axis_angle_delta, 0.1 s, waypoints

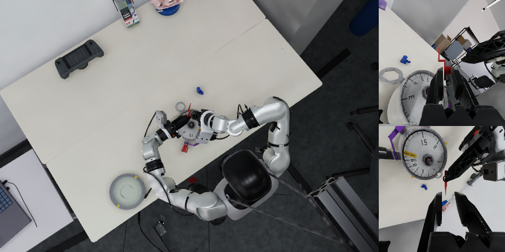R 306 -8 219, 56 20 -81, 50 70 51, 22. L 325 19 173, 3 -100 -1, -71 -2 71, 12. Camera 76 163 1440, 17 -10 -98, -56 -83 -1

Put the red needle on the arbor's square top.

right position: 0.0 0.0 0.0; rotation: -0.46 0.78 -0.42 0.5; gripper: 2.2
left position: 0.0 0.0 0.2; rotation: -1.00 0.04 -0.06 0.2; gripper: 0.0
